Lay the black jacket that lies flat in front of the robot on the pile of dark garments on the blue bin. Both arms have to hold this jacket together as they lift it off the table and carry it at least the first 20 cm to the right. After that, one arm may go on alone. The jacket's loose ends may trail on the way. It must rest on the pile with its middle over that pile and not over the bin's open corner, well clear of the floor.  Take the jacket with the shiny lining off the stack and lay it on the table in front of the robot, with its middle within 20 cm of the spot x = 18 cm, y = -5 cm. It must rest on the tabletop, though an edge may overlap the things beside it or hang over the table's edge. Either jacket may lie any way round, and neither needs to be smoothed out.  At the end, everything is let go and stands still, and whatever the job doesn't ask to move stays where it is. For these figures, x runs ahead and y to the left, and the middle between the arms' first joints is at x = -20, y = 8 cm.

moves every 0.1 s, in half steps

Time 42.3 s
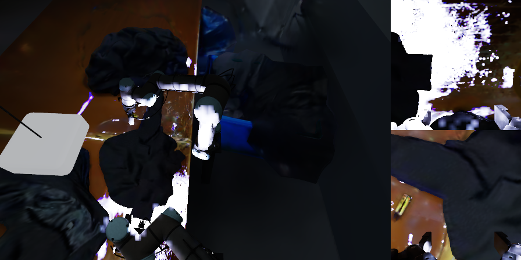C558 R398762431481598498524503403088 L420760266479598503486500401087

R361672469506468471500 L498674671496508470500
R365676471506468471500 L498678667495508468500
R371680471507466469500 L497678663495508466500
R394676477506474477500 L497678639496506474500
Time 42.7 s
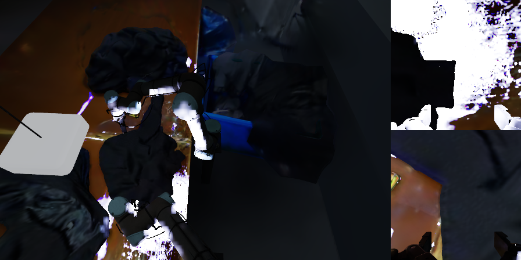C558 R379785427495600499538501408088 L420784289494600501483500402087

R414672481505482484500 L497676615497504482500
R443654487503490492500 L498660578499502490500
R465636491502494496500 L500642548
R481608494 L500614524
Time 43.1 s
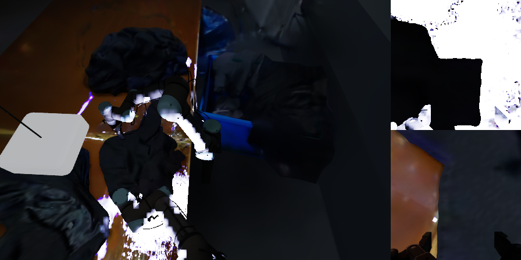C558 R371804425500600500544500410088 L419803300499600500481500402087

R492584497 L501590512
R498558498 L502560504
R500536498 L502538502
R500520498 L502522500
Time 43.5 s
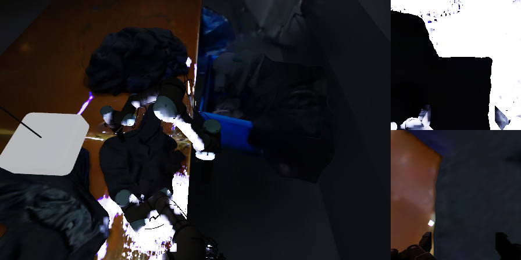C558 R370811425500600500544501410088 L419811301499600500481500402087

R500512498 L502512500
R500506498 L500506500
hold
hold
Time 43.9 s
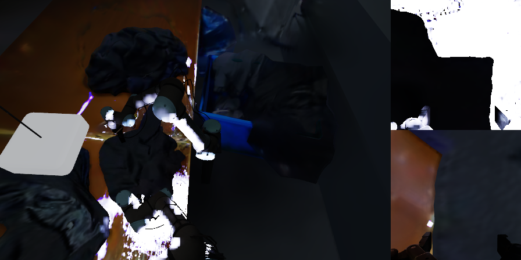C558 R370813425500600500544501410088 L420812301500600500481500402087

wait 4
R497494506 L503500494500496500500
R493492511 L507500485500494500500
R488492519 L510502479500490500500
R482490526 L512502473500490500500
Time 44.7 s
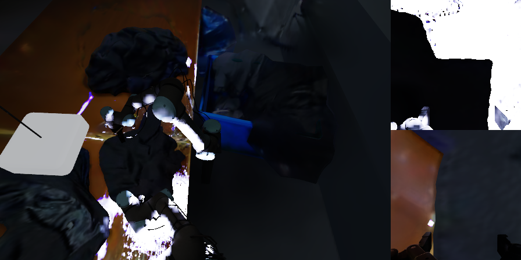C558 R369813426500600500545500411088 L420813300500600500483500401087

R484492523 L510500479500492500500
R487492517 L507500485
R493494511 L503500492
R495494506 L502498496
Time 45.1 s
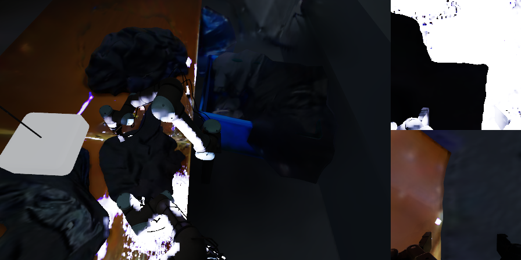C558 R368813427500600500545500410088 L421813298500600500486500401087

R497494506
R498494504
R498494504
R500496502
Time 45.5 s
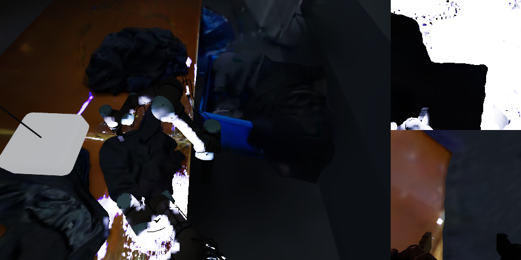C558 R368812428500600500544500410088 L421813297500600500486500401087

R500496502
hold
hold
hold
hold
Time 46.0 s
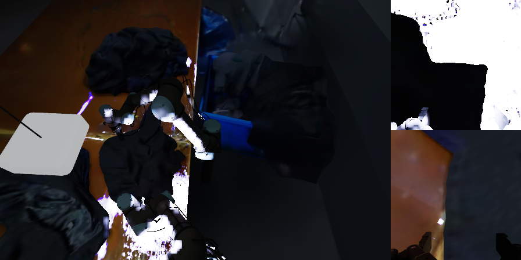C558 R368812428500600500544500410088 L421813297500600500486500401087

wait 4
R500504498 L500502500
R500506498 L500504500
R500506498 L500506500
R500508498 L500508500
R500510498 L500510500
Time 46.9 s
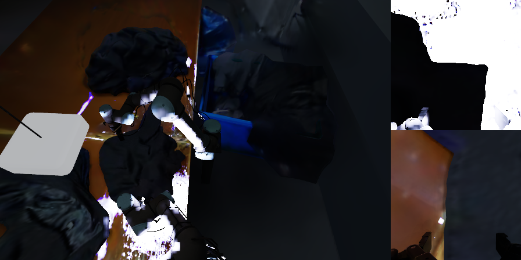C558 R367812428499600500544501410088 L421813297500600500486500401087

R502512498 L500510500
R502512498 L500510500
R502512498 L500510498
R500500500 L500500500
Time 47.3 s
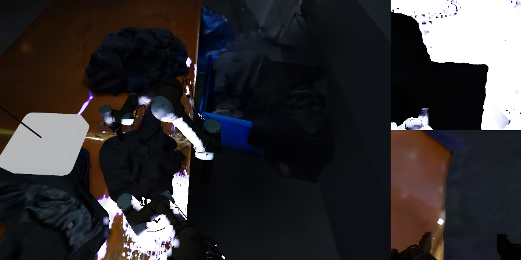C558 R367813428499600501544501410088 L421814297500600500486500401087

R500500500 L500500500
hold
hold
R500494500500500500460 L500492500500500500460
R500488500500500500460 L500486500500500500460
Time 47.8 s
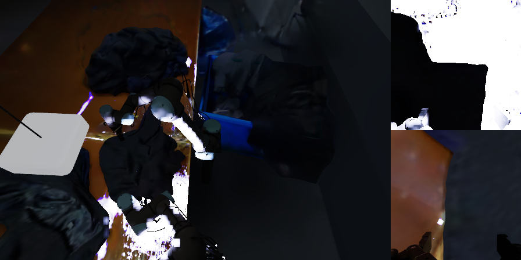C558 R368813428500600500544500410087 L421814297500600500486500401087

R502490496500500500460 L500486502500500500460
R503490494 L500486504
R505494490500500500460 L500490506500500500460
R507496487500500500460 L501494508500500500460
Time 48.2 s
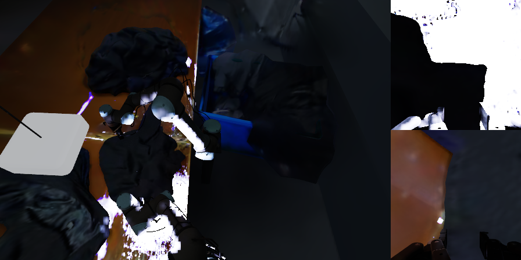C558 R368811428500600500544501410048 L421813297500600500486500401051

R507498487500500500460 L501496508500500500460
R505500492500500500460 L500498506500500500460
R503500494500500500468 L500498504500500500460
R502500498500500500483 L500498502500500500466
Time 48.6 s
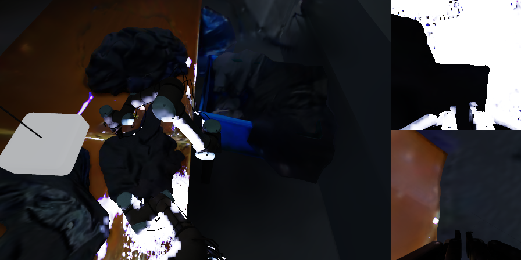C558 R369811426500600500545500411009 L421812299500600500486500401015

R500498500500500500491 L500500500500500500480
R498498504502500500491 L502502496500500500490
R498498504502500500491 L502502496500500500490
R498498504 L502502496500500500490
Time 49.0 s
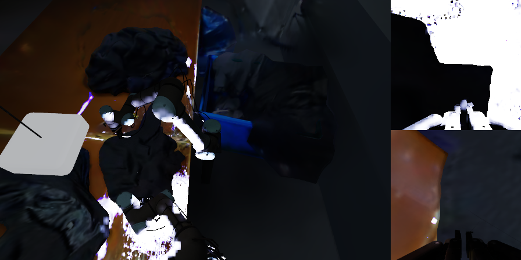C558 R369812426500600500545500411009 L421812299500600501486501401010

R504486506500502502491 L500490496497502506490
R510476505500504504491 L500478496495504510490
R521452506499506508492 L498456496490508523490
R531434507497508510492 L496436496487510531490
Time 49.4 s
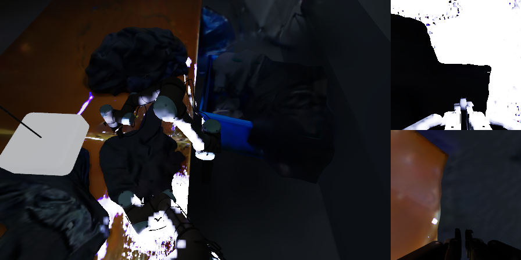C558 R370809426499600500544501410009 L421809299495600499484498401010

R549406508495510512492 L494406499483514540490
R563384509495510514492 L494384499482516546490
R583360509495514514492 L494360502484518547490
R599344508495514514492 L496346504486518545490
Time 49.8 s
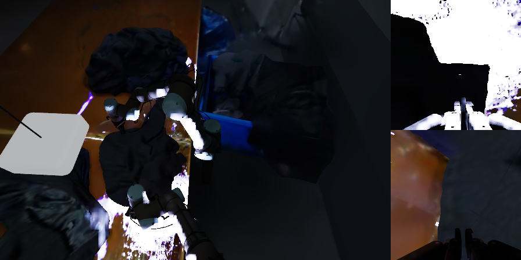C558 R376795427493600499540502408009 L420797298478597492479487403010

R611332509497520514492 L499336506491522541490
R619328508499526514492 L501332508495526537490
R625326510501528514492 L501330510499528532490
R627326509501530514492 L503332510500530528490
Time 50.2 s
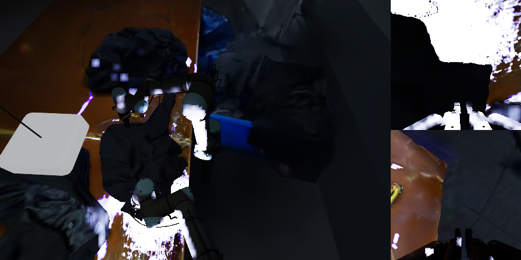C558 R390775428486599499531503405009 L420777299462592492472481406010

R627324511503530514492 L503334510502530526490
R627324511503530512491 L505334510502528524490
R626324518503528512491 L503338516502528524491
R626324522503528512491 L504342520502526522491
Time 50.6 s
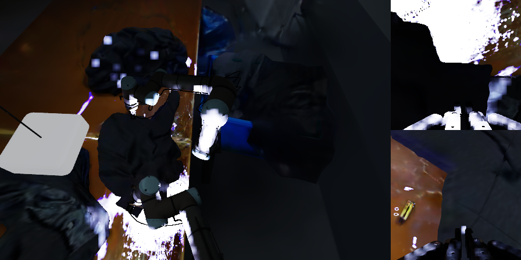C558 R405753430481598502519505402009 L421758301452588498463478410009

R621322532503528512492 L505350534502526522491
R616318539503528512492 L504358544502526522491
R610318549503528512492 L503368560502528522491
R605316559505528512492 L502378574504528520491
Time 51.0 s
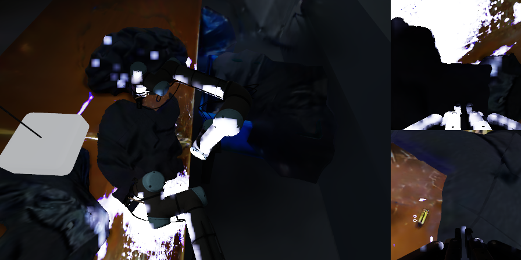C558 R419732434477597505508507401009 L421741306445583504455475414009

R598318572513524507492 L502392592511524511491
R593318583520520504492 L501402606520520502492
R584320595528516500492 L500418626526518494492
R577322606532514497492 L502430640531516487492
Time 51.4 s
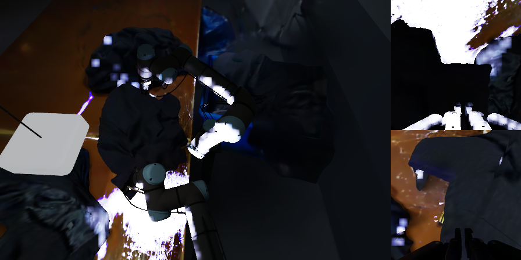C558 R430710444476596514499514401009 L421729318444581515448479417009

R568326619534512495492 L499446657533516485492
R559328628536512495492 L498458669533516483492
R551332636536512495492 L497472685535516483492
R546336643538512495492 L496482695535516481492
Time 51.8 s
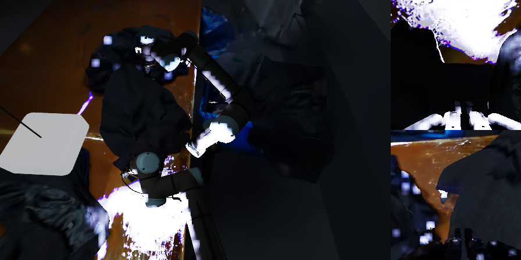C558 R437689459478593529494528404009 L421723338451582530442494419009

R542340647538514495492 L499494705537516481492
R540344649540514493491 L501504711539518481492
R538354645542514493491 L506518714538518479492
R538362641542512493492 L508528716540518479492
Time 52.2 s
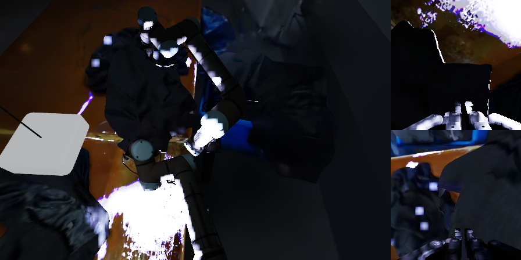C558 R442671476482588545490544411009 L422724363460580545436512424009

R533378630544508492492 L514544714538516477492
R530390622542506493492 L518556711538516477492
R527410606542504493492 L525574705538516475492
R524428594541502491492 L529586698538516475492
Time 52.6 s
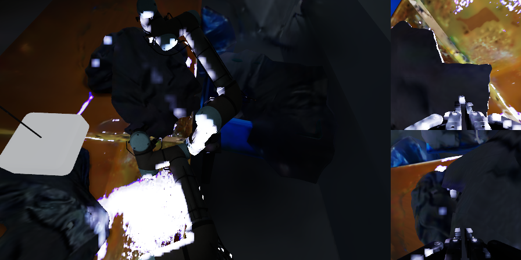C558 R445659489486580558489557419009 L423729386470575559434528430009

R521446581541502491492 L534600690538516475492
R518458573541502491492 L537610684538514475492
R515470561539502491492 L538608667534514475492
R514474551536500493492 L537602653532512477492
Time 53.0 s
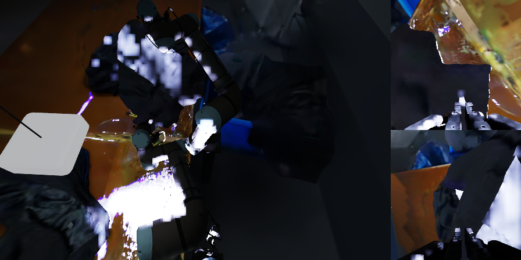C558 R447652500490568572491572431009 L428742411483567573434547442009

R511480539530500494492 L532586624527512482492
R509484531524500496492 L527572602521510484492
R506488522518500497492 L518548569513506489492
R505492514512500497492 L512530543509504493492
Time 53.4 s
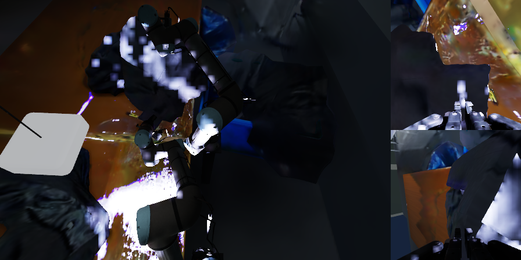C558 R449651504491561579493579439009 L431751424490560579435556449009

R503494508506500500491 L506518524506502496491
R502496504 L503510512
L502506506
hold
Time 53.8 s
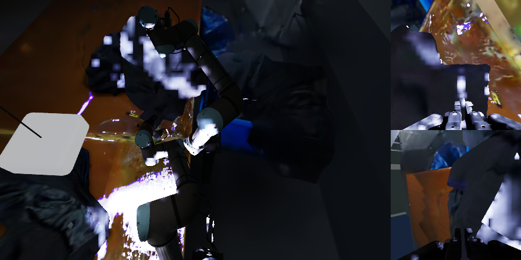C558 R449650505491559580494580440009 L432753426492559580436558450009

hold
hold
L500498498500500500540
R502500500 L500498498498500502540
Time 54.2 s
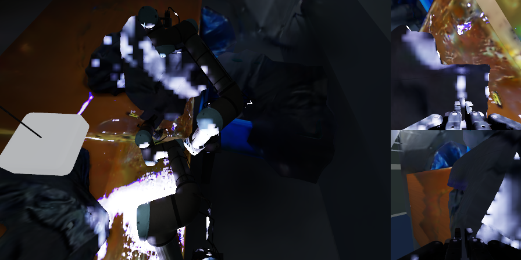C558 R449650505491559580493580440009 L432753426492559580436558451009

R504502504500502500491 L499494492498500502540
R509502507 L499492488498500502540
R518504519500508500491 L501474468500500500540
R529504530500512502491 L504460448500500500540
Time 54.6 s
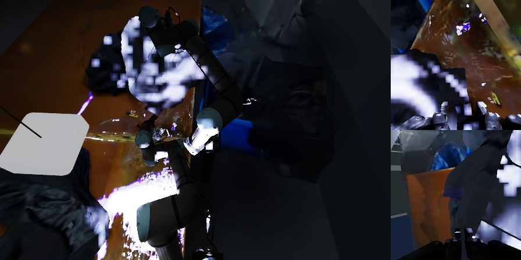C558 R450650506492559580492580440009 L432752425491559580435558450046

R544506547498518502491 L496440406500500500540
R559508563498524504491 L489424368500500500539
R579510584496532504491 L469434350484496501537
R596512598497538506491 L451450342468494505527
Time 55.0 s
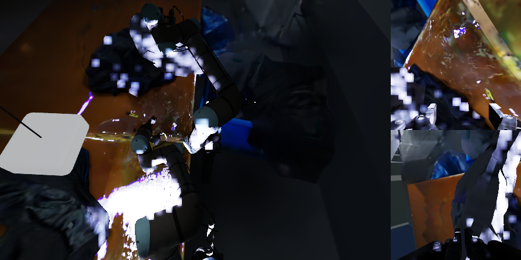C558 R457651513499559580486580441009 L430745412491561579435557449080

R618514615497544508491 L428476339448490506513
R635516627497550508491 L411498341434486507500
R650518634497554510491 L394516338424484508500
R660518637497556510491 L382522337421484511500
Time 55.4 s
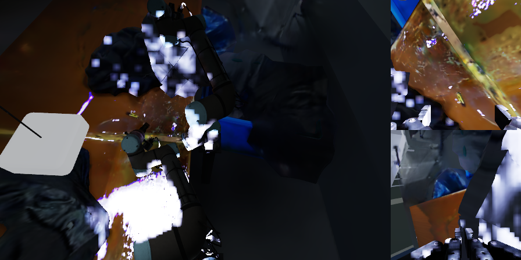C558 R472653527513561578472578444009 L420744393485578561437540433087

R668518635497558510491 L376528336419484511500
R672518632495560510491 L374530334417484511500
R677524628495560510491 L372532332416484509500
R681528621495560510491 L370536332416482509500
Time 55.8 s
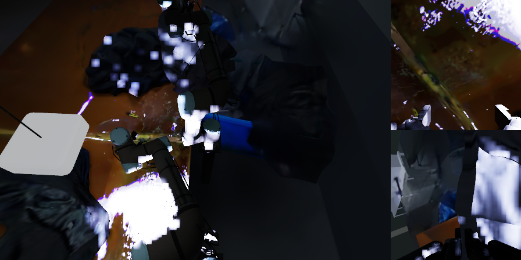C558 R492655543528563572455575452009 L405748374478593530441512420087

R682542615495560510491 L370536332414482509500
R682554607495562510491 L370536334414482509500
R679576598495562510491 L370534334414482509500
R674594588495562510491 L370534334414484509500
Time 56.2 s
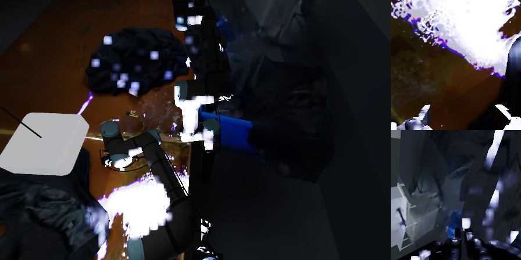C558 R514661557543566562441572464009 L389753354474596494448481417087

R667614578495562510491 L379530348420484509500
R660630569495562510491 L388528359428486508500
R654642561495560510491 L408522385440488507500
R649650554495560510491 L426518406452490506500
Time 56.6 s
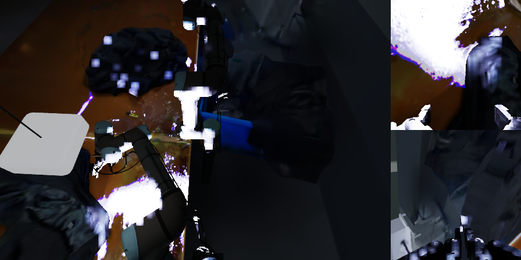C558 R533675565554569548431569479009 L376756337472589464454454424087

R648656548497560510491 L451512436466494505500
R646658544497560510491 L469506460480496502500
R640652539497558508491 L482504477488498501500
R633644533497554508491 L491502489
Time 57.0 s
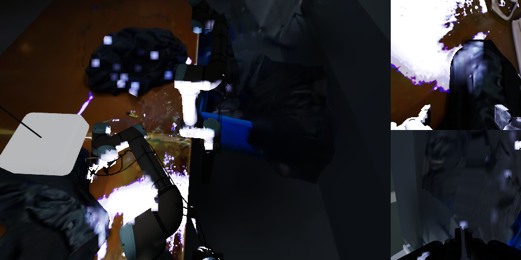C558 R551693571561572533424565496009 L371757331472584454456446428087

R621630526495548508491 L496500494
R608618521497544506491 L498500496
R592602518497536506491
R579590513497532506491
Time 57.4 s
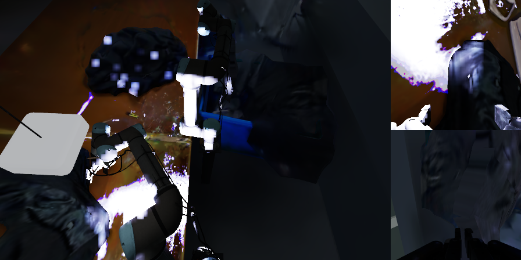C558 R564707574564574521423563509009 L371757330472583453456445429087

R563572511496526504491
R551558508496520504491
R535538505498514502491
R520524504498508502491
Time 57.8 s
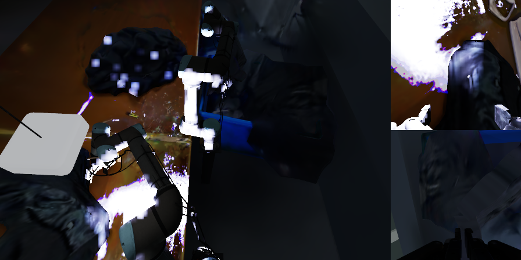C558 R571714575564576514423562516009 L370757330472583453456445429087

R510516503
R504510502
R502508502
R500506502
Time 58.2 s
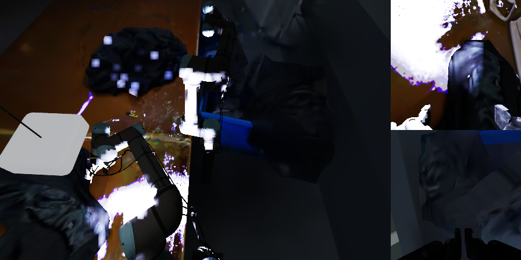C558 R572715575564576513423562517009 L370757330472583453456445429087

R500506502
R498506500
R498504500
hold
